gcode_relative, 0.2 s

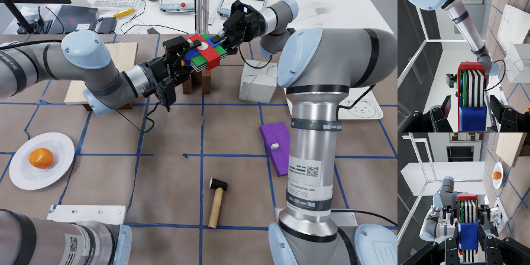R 532 -36 319, -59 81 0, 2 2 -100, 30. L 493 13 319, 58 -82 -1, -1 0 -100, 63. Camera 4 -2 725, 49 2 -87, 2 -100 -1

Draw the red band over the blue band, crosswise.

T1 G91 G1 X0.6 Y-0.7 Z-0.1 A0.1 B-0.1 C0.1 S0.0
T2 G91 G1 X-2.8 Y4.1 Z-0.1 A0.0 B0.0 C0.0 S62.1
